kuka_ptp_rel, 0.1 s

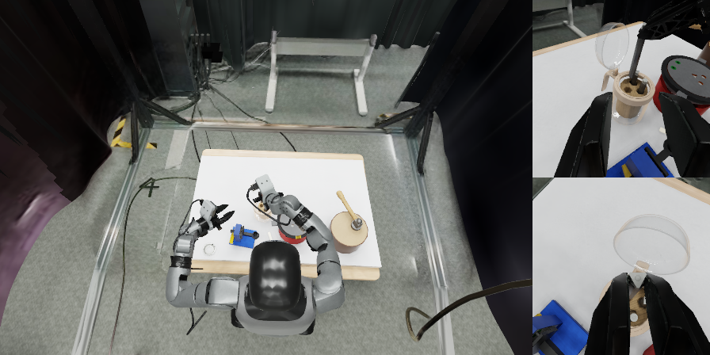R joints -70 -11 39 25 75 55 -36, 392 54 216, 63 37 -68, 52 -86 0, 11. L joints -5 54 5 -7 -48 26 -43, 314 171 230, 64 -71 -27, -70 -69 17, 34. Camera -124 22 1224, 50 1 -87, 2 -100 0

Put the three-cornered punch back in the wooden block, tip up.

R: PTP_REL {A1 0.31, A2 0.01, A3 0.29, A4 0.17, A5 -0.36, A6 -0.35, A7 0.35}
R: GRIP(0.0)
L: GRIP(33.9)
